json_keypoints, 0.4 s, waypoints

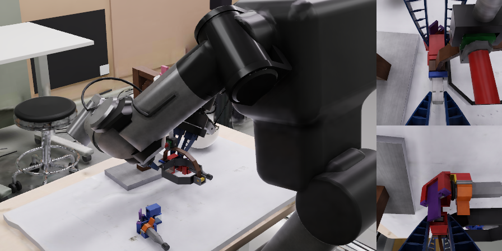R 419 -47 93, 0 53 -85, -100 -1 -1, 22. L 419 42 89, 0 -71 -71, -100 0 0, 15. Camera -554 884 768, 65 -65 -40, -71 -70 0
{"right": {"points": [419.0, -110.3, 194.8, 440.1, -46.8, 93.1, 398.1, -47.3, 92.7]}, "left": {"points": [418.3, 127.0, 173.9, 400.9, 42.0, 89.1, 436.1, 42.2, 89.0]}}

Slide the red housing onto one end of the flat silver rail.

{"right": {"points": [418.7, -109.8, 195.0, 428.7, -46.4, 93.1, 408.7, -46.7, 93.0]}, "left": {"points": [418.5, 127.5, 174.9, 394.2, 42.5, 90.2, 443.2, 42.6, 90.1]}}
